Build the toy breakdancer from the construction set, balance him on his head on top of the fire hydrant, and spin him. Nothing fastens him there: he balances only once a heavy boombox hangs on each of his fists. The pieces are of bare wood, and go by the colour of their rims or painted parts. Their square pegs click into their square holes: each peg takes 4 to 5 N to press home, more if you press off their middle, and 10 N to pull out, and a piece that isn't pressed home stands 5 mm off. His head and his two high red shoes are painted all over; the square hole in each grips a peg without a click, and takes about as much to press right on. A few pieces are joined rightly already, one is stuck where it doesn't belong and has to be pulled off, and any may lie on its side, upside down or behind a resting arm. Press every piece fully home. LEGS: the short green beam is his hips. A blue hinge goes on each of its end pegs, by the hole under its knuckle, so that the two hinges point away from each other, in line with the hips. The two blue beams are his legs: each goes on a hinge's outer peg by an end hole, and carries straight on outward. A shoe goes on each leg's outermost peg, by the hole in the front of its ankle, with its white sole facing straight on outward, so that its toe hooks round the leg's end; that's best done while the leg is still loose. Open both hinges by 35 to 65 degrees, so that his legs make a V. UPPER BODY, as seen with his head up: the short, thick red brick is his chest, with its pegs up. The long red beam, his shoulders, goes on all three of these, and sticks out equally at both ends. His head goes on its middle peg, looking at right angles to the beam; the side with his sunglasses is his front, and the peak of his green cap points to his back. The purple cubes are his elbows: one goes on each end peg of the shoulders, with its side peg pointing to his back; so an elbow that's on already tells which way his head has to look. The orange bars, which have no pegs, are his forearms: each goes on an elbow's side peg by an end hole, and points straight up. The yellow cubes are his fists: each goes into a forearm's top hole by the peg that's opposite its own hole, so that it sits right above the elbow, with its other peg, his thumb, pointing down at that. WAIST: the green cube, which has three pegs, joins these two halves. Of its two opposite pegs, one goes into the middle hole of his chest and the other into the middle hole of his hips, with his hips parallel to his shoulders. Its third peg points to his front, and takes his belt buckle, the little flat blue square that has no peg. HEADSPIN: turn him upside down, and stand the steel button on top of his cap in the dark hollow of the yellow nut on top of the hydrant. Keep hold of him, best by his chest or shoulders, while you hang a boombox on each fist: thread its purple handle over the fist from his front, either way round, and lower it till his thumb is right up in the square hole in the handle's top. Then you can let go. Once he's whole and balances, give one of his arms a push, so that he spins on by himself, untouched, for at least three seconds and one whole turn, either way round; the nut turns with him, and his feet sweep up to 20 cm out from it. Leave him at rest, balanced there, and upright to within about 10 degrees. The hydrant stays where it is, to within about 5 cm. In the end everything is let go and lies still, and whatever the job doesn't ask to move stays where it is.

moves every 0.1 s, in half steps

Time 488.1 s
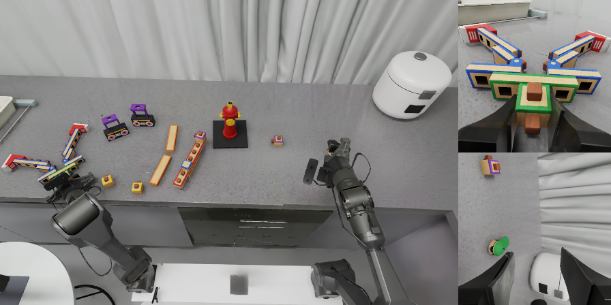C556 R579664365505541591508409540050 L357708362436534569574502567031

R509530538493498479500 L500504497
R509530538493498479500 L501504499
R508530537492498480500
R508528537492498480500
R509530538493498479500
R509530538493498479500
R508530537492498480500
R509528536492500480500
R514528534492502477500
R515528533492502477500
R515526533492502477500
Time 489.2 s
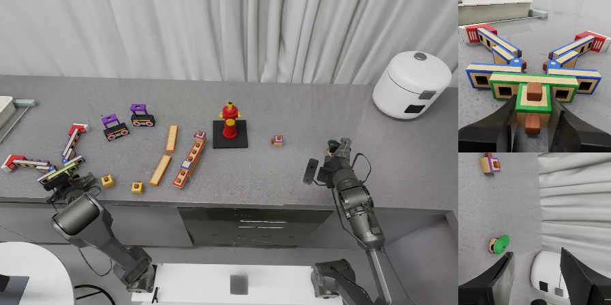C556 R580665364507541591509409541050 L357708362436534569574502567031

R511526534492500477500
R509526536492498477500
R509526536492498477500
R509526536493498479500
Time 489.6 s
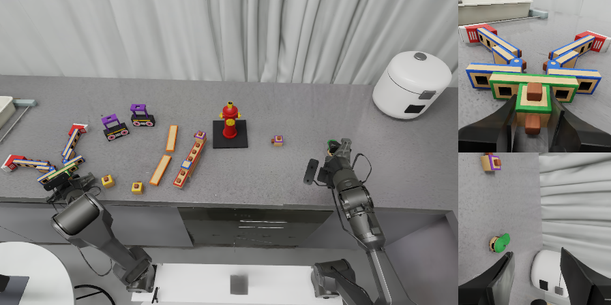C556 R580665364507541591508409541050 L357708362436534569574503567031

R508526537493498479500
R508526537493498479500
R508526537493498479500
R508526537493498479500
R508526537493498479500
R508526537493498479500
R508526537493498479500
R506526535492498480500
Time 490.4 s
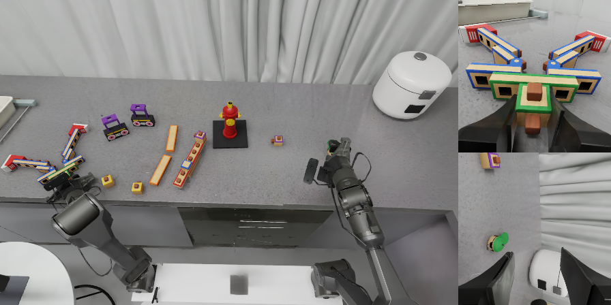C556 R581665366508542591506409541050 L357708362436534569574503567031

R505524528492498483500
R504514518495498489500
R504508513497498489500
R504508513497498489500
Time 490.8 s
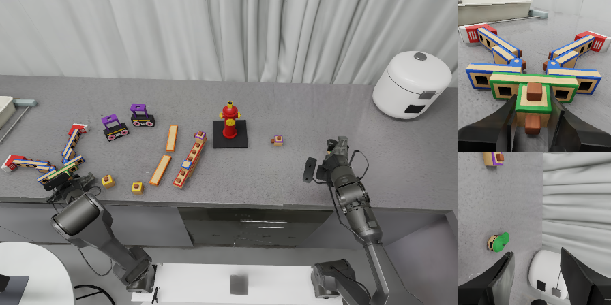C556 R581667367509543590503410542050 L357708362436534569574503567031

R504508513497500491500
R505510511497500491500 L500502500500500500523
R505510511497500491500 L500502500500500500523
R505510511496500490500 L500500500500500500519
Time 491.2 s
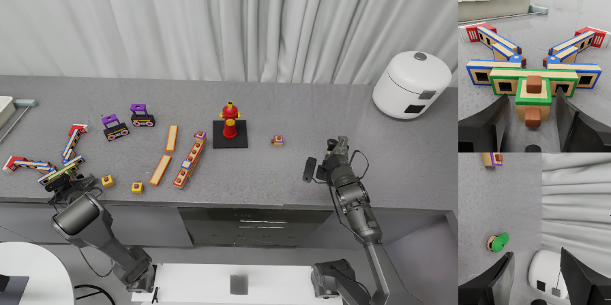C556 R581666367509542590504409542050 L358710361437536568574503567052

R505510511496500490500 L496490504
R505510511496500490500 L494488506
R505512511496500490500 L493486507
R505510511496500490500 L494484508
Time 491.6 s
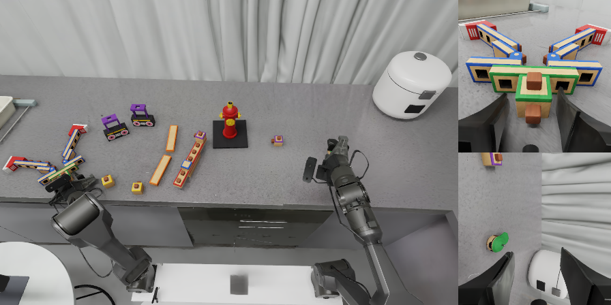C556 R581666367509542590504409542050 L358710361437537568574503567053

R505512511496500490500 L494486508
R505512511496500490500 L494486508
R507512510496500490500 L493484507
R507512510496500490500 L493486507
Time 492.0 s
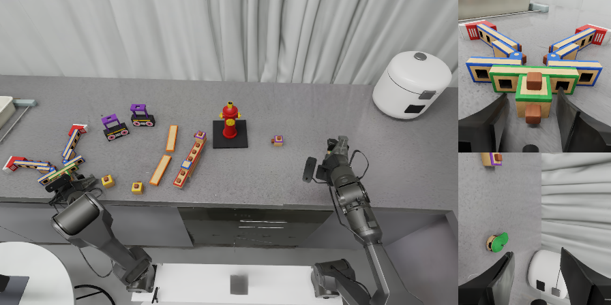C556 R581666367509542590504409542050 L358710361437537568574503567053

R505512511496500490500 L494486508
R505512511496500490500 L494486508
R505512511496500490500 L494486508
R505512511496500490500 L493484507
R505512511496500490500 L493484507
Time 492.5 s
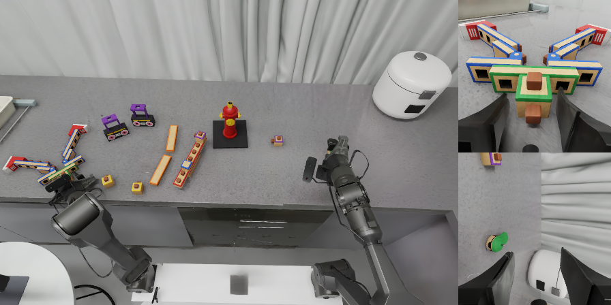C556 R581666367509542590504409542050 L358710361437537568574503567053

R505512511494500491500 L494486508
R507512510494500491500 L494486508
R505512511496498490500 L494484508
R505512511496498490500 L493484507
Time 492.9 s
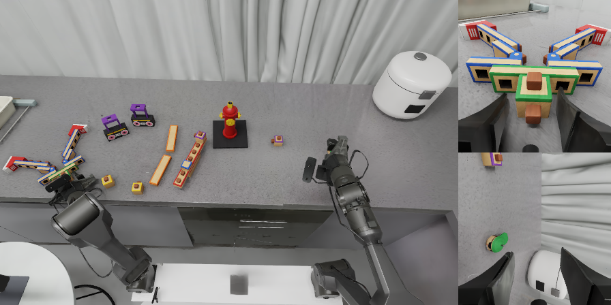C556 R580666367509542590503409542050 L358710361437537568574503567053

R505512511496500490500 L493486507
R508512511494500491500 L494486508
R507512510494502491500 L494484508506502503500
R508512511494500491500 L494484508
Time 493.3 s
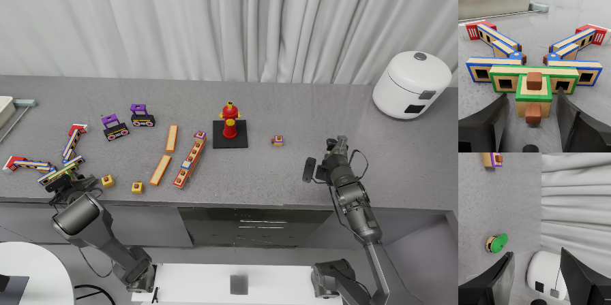C556 R580666367508542590503409542050 L358710361437537568574503567053

R508512511496502493500 L494486508
R508512511496500490500 L494484508
R510512510496502493500 L494484508
R508512511494502491500 L494486508
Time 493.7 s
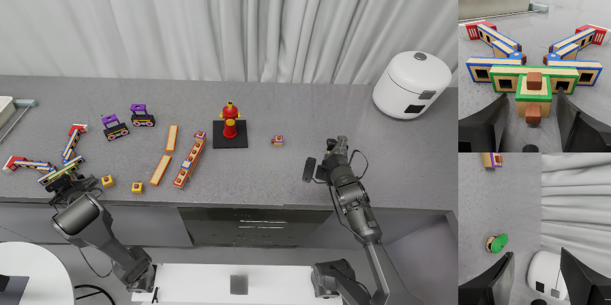C556 R580666367508542590503409542050 L358710361437537568574503567053

R508512511496502490500 L494486508
R510512510496500490500 L494484508
R508512509496500490500 L494484508
R507512510496500490500 L494486508
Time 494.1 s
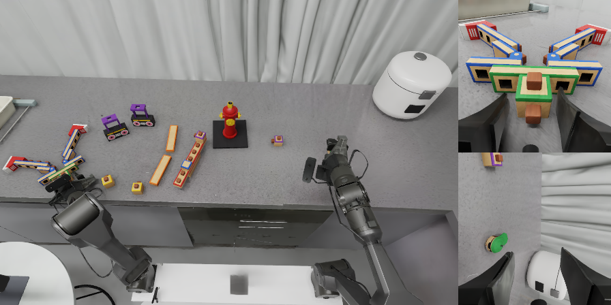C556 R580666367508542590502409542050 L358710361437537568574503567053

R507512510496502493500 L494486508
R507512510496502493500 L494484508
R507512510494500491500 L494484508
R507512510496500490500 L494486508
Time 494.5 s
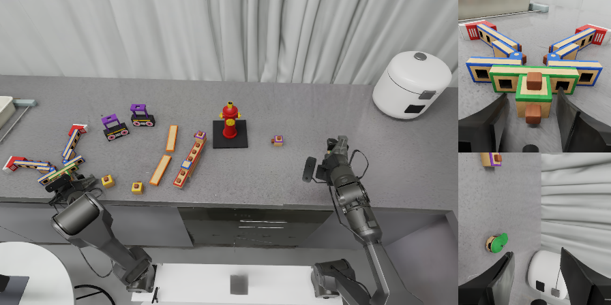C556 R580666367509542590503409542050 L358710361437537568574503567053

R507512510496500490500 L494486508
R507512510494500491500 L494484508
R507512510494500491500 L494486508
R507512510494500491500 L510478490
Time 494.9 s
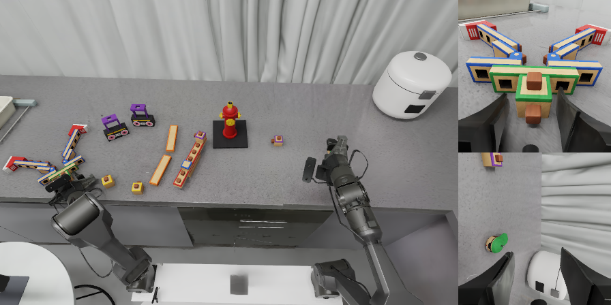C556 R580666367508542590503409542050 L358710361437537568574503567053

R507512510494500491500 L525470474
R508512509494502491500 L540444472501502507500
R510512510496502490500 L544418482498504513500
R510510510496502493500 L539396515495508515500
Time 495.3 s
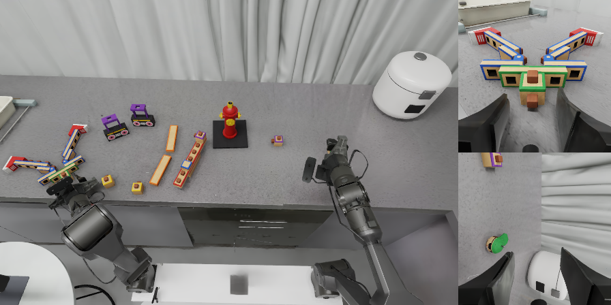C556 R580666367508542590503409542050 L364703356436537568574507566053

R508512509494500491500 L537388542493512518500
R507512510496500490500 L550396555488518514505
R510512510496502490500 L564404558487520510505
R510510510496502493500 L587424550486526503500
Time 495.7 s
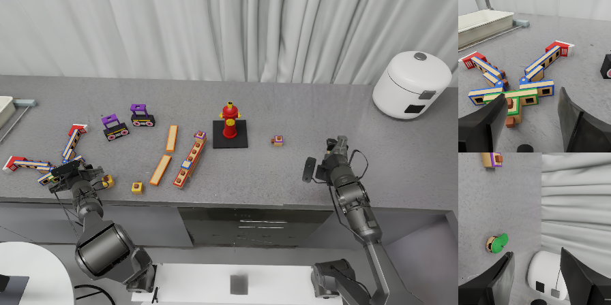C556 R580666367508542590503409542050 L374690363441540570580518557057

R507512510494500491500 L600438543483530500500
R507512510496500490500 L608454532483532494500
R508512509496500490500 L611464526483534494500
R510512510496502493500 L611472518483536494500
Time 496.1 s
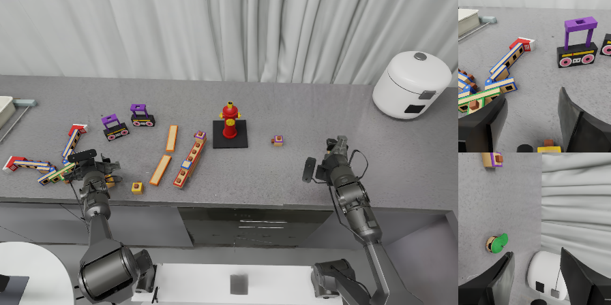C556 R580666367508542590503409542050 L392686366455551574589521540058

R508512511494502491500 L612476512485538493500
R507512510494502491500 L609484506485538493500
R508512509494500491500 L607492502485538493500
R510512510496500490500 L602504493483538491500
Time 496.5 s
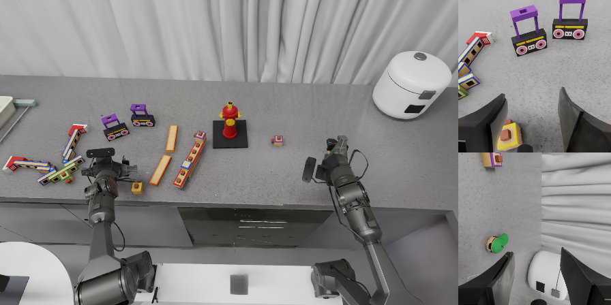C556 R580666367508542590503409542050 L410686365475561575597519517057

R507512510496500490500 L598514489482536493500
R510510510496502493500 L595524483480536491500
R510510510496502493500 L592536478478534491500
R510510510496502490500 L578538475478530491500
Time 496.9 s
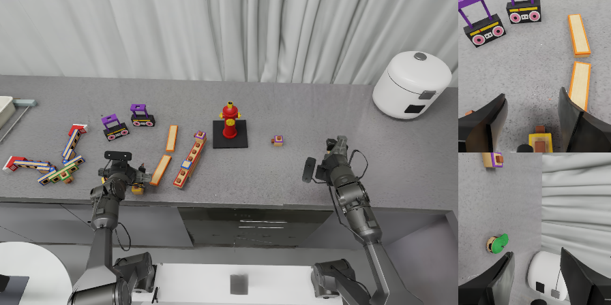C556 R580667367508542590503409542050 L425690362492569572599516495058

R510510510496502490500 L568538476480526491500
R510510510497502491500 L553528480485520493500
R507512510494500491500 L546524484487518493500
R507512510494500491500 L534518489489512494500
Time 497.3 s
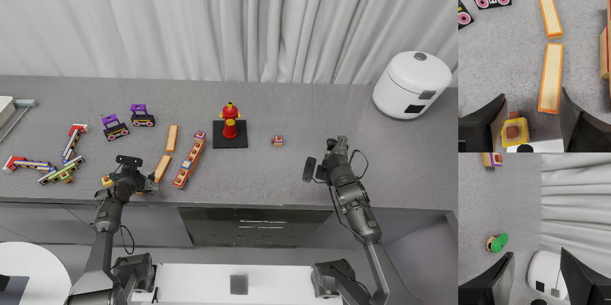C556 R580666367508542590503409542050 L433694358502574567598512483058

R507512510496500490500 L526514492490510496500
R508510509494502491500 L518510496492506494500
R508510509496502493500 L514508497493504496500
R508510509496500490500 L511506500493502496500
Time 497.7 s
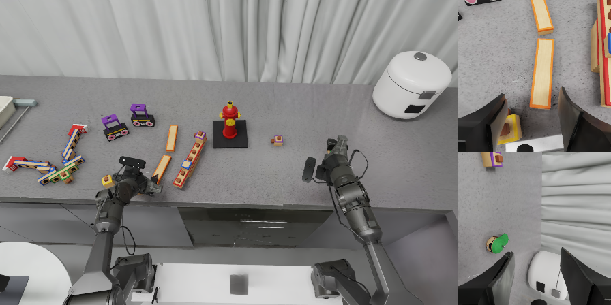C556 R580666367508542590503409542050 L435695357505576565597511479058

R507510510496500490500 L508504500496502496500
R507510510496500490500 L507504502496500496500
R507510510496500490500 L506504503
R507510510496500490500 L504504501496500496500
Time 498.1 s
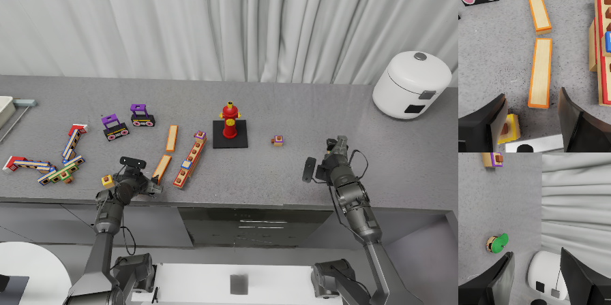C556 R580666367508542590503409542050 L436695356506576565597511478058

R508510509496500490500 L504504501494500497500
R507510510496500490500 L504504504494500497500
R507510510496500490500 L503504503496498496500
R507510510496502493500 L503504503494498497500
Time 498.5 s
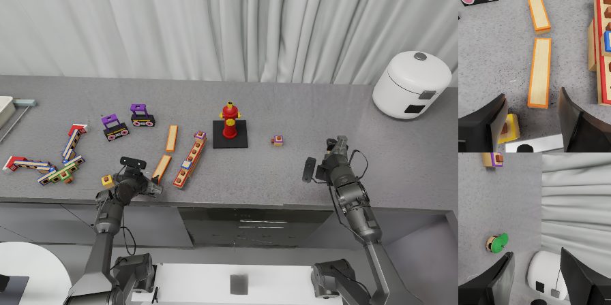C556 R580666367508542590503409542050 L436695356506576565597511478058

R508510509496502493500 L503504503494498497500
R508510509494500491500 L504504504
R507510510496500490500 L504504504
R507510510496500490500 L503502503
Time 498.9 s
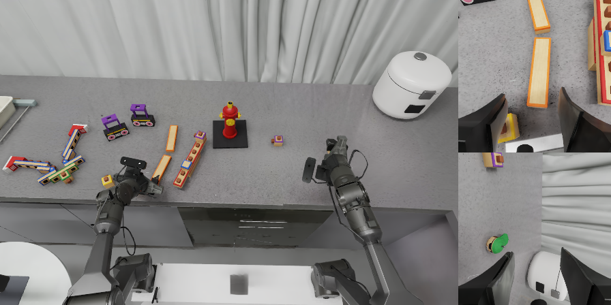C556 R580667367508542590503409542050 L436695356506576565597511478058

R510510510496502493500 L501502504
R510510510496502490500 L501502504
R510510510496502490500 L501502504
R510510510497502491500 L501502504
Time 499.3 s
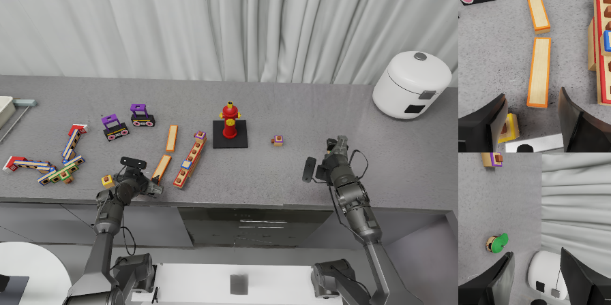C556 R580666367508542590503409542050 L436695356506576565597511478058

R507510510496500490500 L501502504
R507510510496500490500 L501502504
R507512510496500490500 L500502506
R507512510496500490500 L501502504
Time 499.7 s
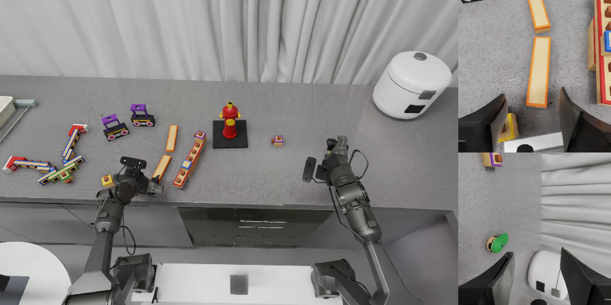C556 R580666367508542590503409542050 L436696356506577564597510479058

R507510510496500490500
R507512510496500490500
R507512510496500490500
R507512510496500490500
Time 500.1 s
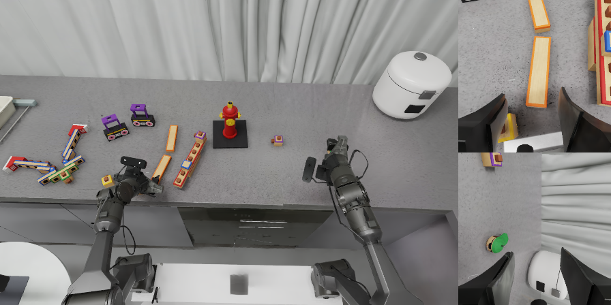C556 R580666367508542590503409542050 L436696356506577564597510479058

R507512510496500490500
R507512510496500490500
R506510509496500493500
R504506504
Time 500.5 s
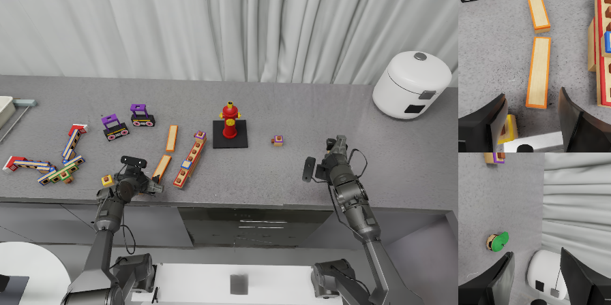C556 R581668368510543590501410543050 L436696357506577564597510479058

R503502503
hold
hold
L503516509493502498500
L505534517486504497500
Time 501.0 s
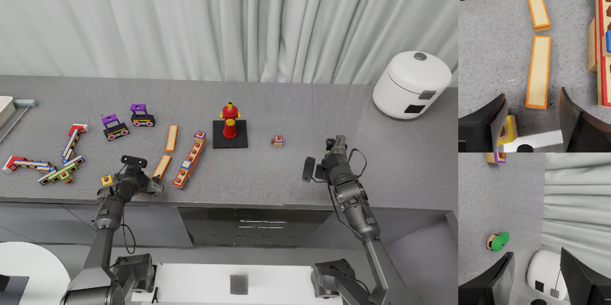C556 R581668368510543590500410544050 L436697357507578562597509478058

L508546523480506497500
L511544523480506497500
L510528519486504497500
L508522514490504498500
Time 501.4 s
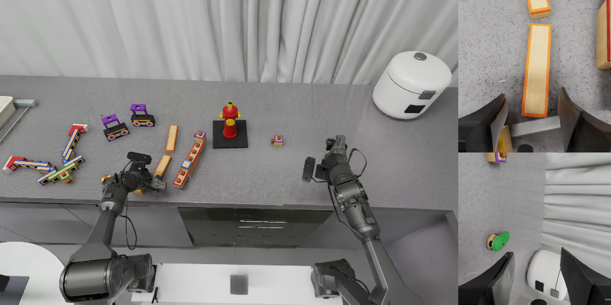C556 R581668369510544589500410544050 L437704361509585552597505475058

L508520511492502497500
L507520510492502497500
L506512506
L504508504496502499500
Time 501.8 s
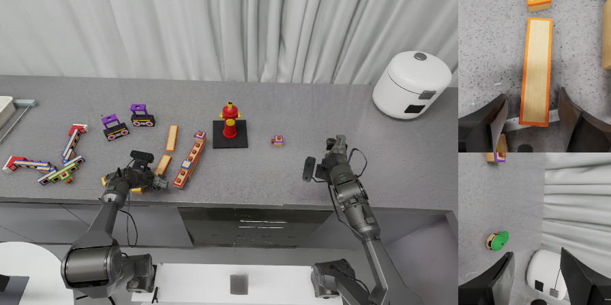C556 R581668369510543590500410544050 L438708363510587548597503474058

L506508506
L506508506496502499500
L506508506
L506508506496502499500
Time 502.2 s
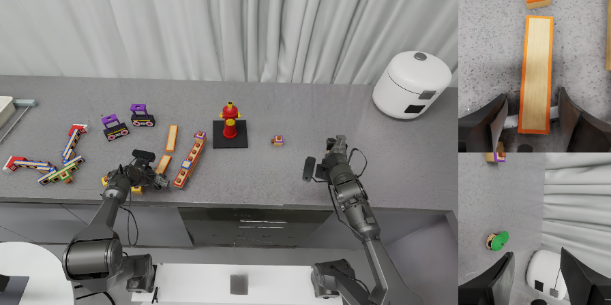C556 R581668369510543590500410544050 L438710365511589545596502473058

L504504501
hold
L503496497
L504496496
L504496496
L503496494
L503496494
L503496494
L503496494
L503496494
L503496494
L503496494
L501496496
L501496496
L501496496
L501496496
L501496496
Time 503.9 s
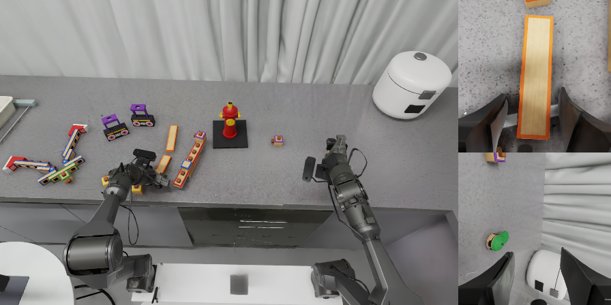C556 R581668369510543590500410544050 L439711365511589544596501473058

L501498496
hold
hold
hold
hold
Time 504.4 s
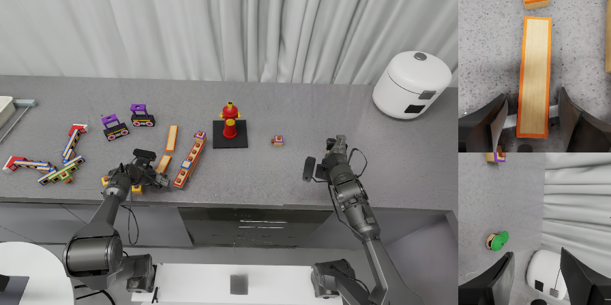C556 R581668369510543590500410544050 L439710365511589545596501473058

L500502497500500500460
L500502497500500500460
L499502499500500500460
L499502499500500500470
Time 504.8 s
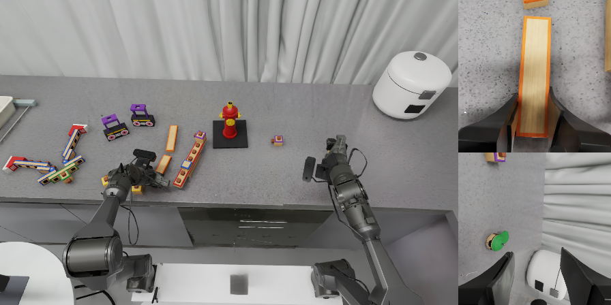C556 R581668369510543590500410544050 L439710365512589545596501473031

L500502500500500500470
L499502499500498500470
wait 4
L499480501
L499458501
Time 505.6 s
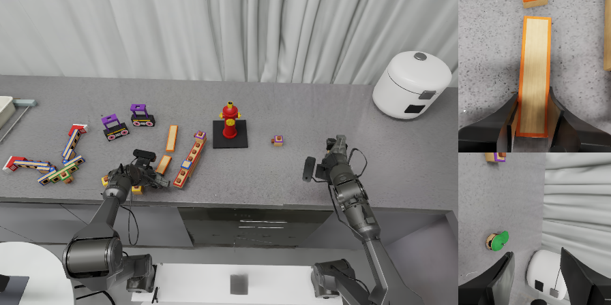C556 R581668369510543590500410544050 L439709364512589544596501473031

L481436510503490500490
L461422518506482503490
L442430523508472503490
L430438523510466502490
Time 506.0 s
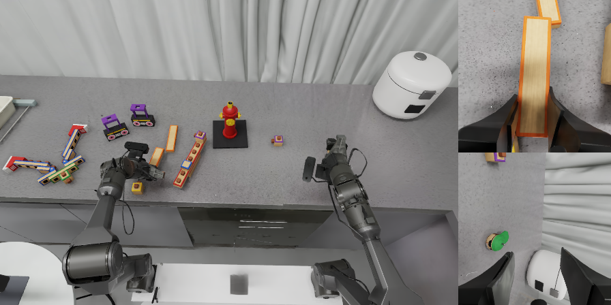C556 R581668369510543590500410544050 L434699367507588547598502482031

L433450517510466502490
L439456514508470503490
L455472502506478503490
L468486492503484503490
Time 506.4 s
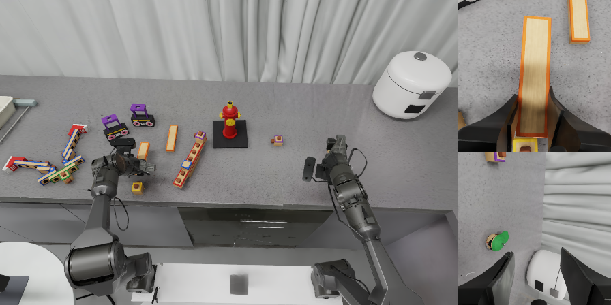C556 R581668369510543590500410544050 L426695368500587550600502497031

L480494488501490501490
L486502486
L489506488
L492504491
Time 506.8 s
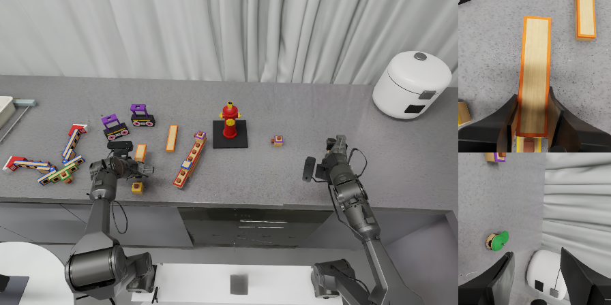C556 R581668369510543590500410544050 L424695365498587549600502500031

L493500498
L491496503
L493496504
L493494504
L493496504
L493496504
L494496506
L493494507
L493494507
L491494506
L491494506
L493494507
L493494507
L493494507
L493494507
L493494507
L494494506
L494496506
L496496504
L496496504
L496496504
L496496504
L496496504
L496496504
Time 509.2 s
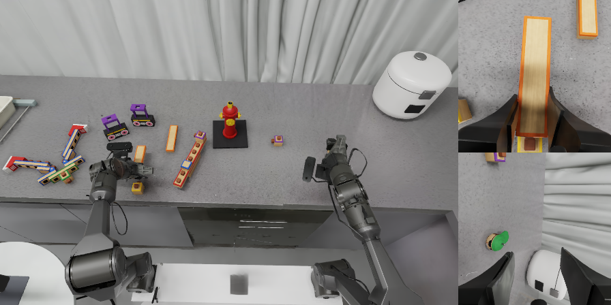C556 R581668369510543590500410544050 L424695365498587550600502501031

L496496504
L497496503
L499496504
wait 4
L499504490499500501490
L500510477
L501514469497498500490
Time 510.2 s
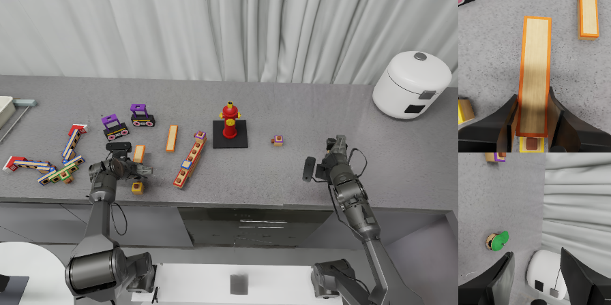C556 R581668369510543590500410544050 L424695364497586550600503501031

L501516466
L501516469
L500512477
L502512479497498500490
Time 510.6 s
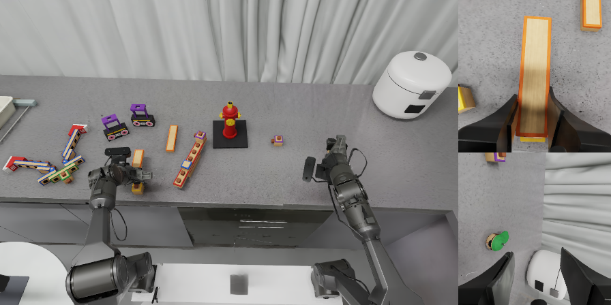C556 R581668369510543590500410544050 L423696360496586550600503503031

L503514480
L503514480
L502514479
L502514479496498499490
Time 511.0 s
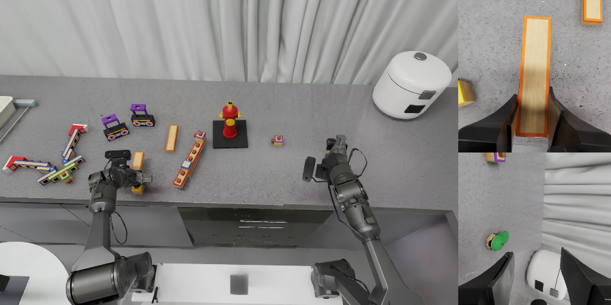C556 R581668369510543590500410544050 L424697358496587550600503503031

L502512484
L502512487
L502512490
L502512490
L502512490
L502512490
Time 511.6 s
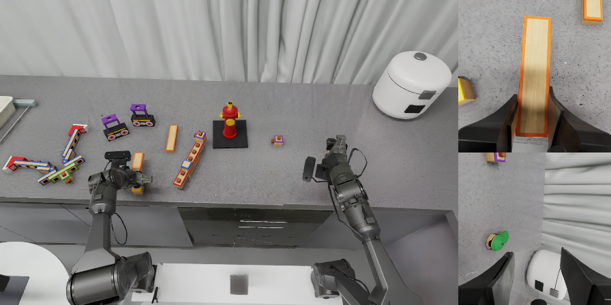C556 R581668369510543590500410544050 L424697358496587550600503503031

L502512490
L500510492
L502506493
L501502496
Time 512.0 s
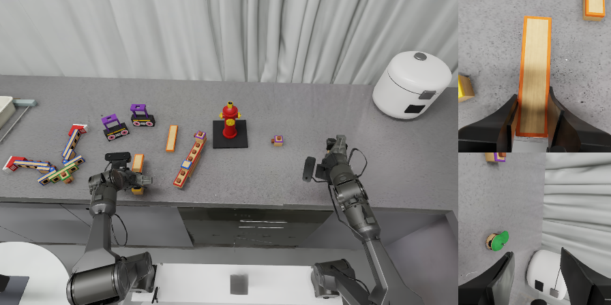C556 R581668369510543590500410544050 L423698357496587549600503503031

hold
L503502497
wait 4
L501502496
L501502496
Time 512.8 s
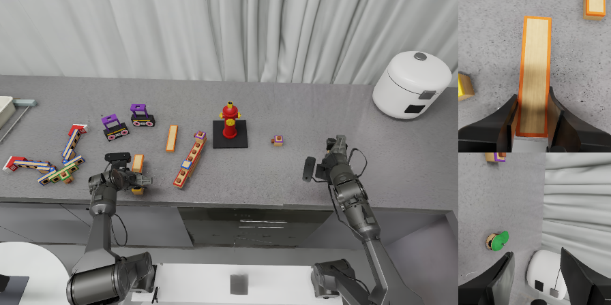C556 R581668369510543590500410544050 L423698357496587549600503504031

L501504496
L501504496
hold
hold
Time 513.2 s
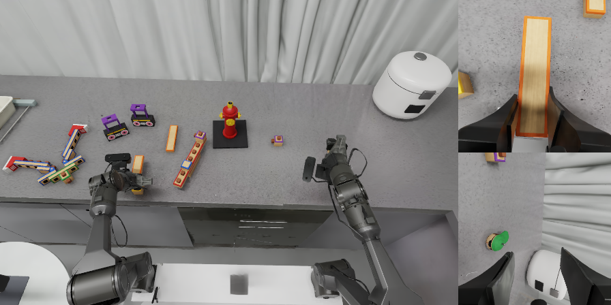C556 R581668369510543590500410544050 L424699356496587548600503504031

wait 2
L500504500
L500506503499500499490
L500508503
L499508504496500499490
L500510506
L500512506
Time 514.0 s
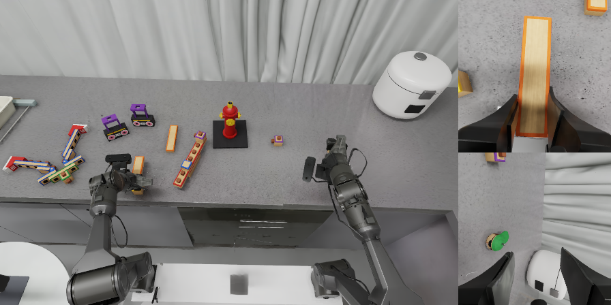C556 R581668369510543590500410544050 L424699356496588548600503504031

L500508506
L500508506
L500508506
L500508506
L500508506
L500508506
L500508503
L500508503
L500508503
L501504501
L504498501500502500490
L504496501
L506492500503502500490
L506492500
L506494500
L506494500
L504494501
L506494500
L506494500
L504494501
L506494500
L506494500
L504494501
L504494501
L506494500
L506494500
L504494501
L504494501
L506494500
L506494500
L504494501
L504494501
L506494500
L506494500
L506494500
L504494501
L504494501
L504496501
L504496501
L506494500
L508494500
